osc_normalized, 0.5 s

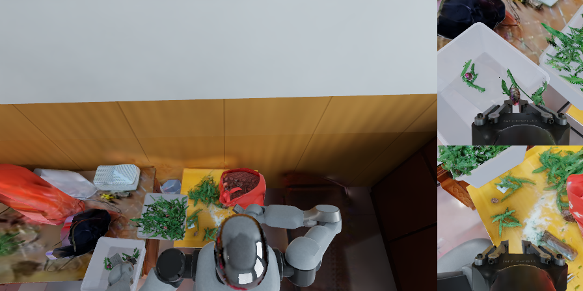R 291 15 176, 6 44 -89, 84 -50 -20, 24. L 90 568 235, 34 25 -91, 60 -80 0, 13. Camera -115 40 1658, 56 2 -83, -1 -100 -3

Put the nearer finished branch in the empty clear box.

[0.010, -0.299, -0.252, -0.202, 0.147, -0.501, 0.37, -0.235, 0.337, -0.153, -0.006, -0.003, 0.248, 1.00]
